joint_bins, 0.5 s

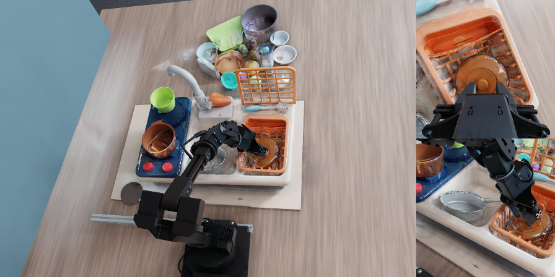R joints -7 -13 46 -34 47 40, 229 -94 123, 19 -40 -90, -45 -85 29, 29. Camera -206 -242 976, 47 27 -84, 12 -96 -25

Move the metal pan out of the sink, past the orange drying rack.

124 139 70 196 219 72 137
